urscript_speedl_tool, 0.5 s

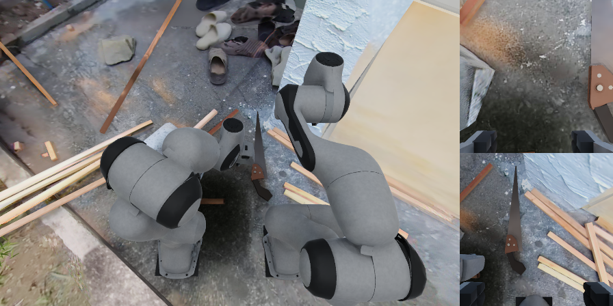R 264 748 518, 1 100 0, 100 -1 -1, 78. L 19 1007 483, -3 100 -2, 100 3 -9, 61. Camera 1156, 2 88 47, 100 -2 0

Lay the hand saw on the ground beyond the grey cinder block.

speedl(in_tool([0.001, 0.001, -0.001, -0.01, 0.00, 0.00]), a=5) # right
rq_move(0) # right
speedl(in_tool([-0.046, 0.122, 0.054, 0.01, 0.00, -0.36]), a=5) # left
rq_move(47) # left
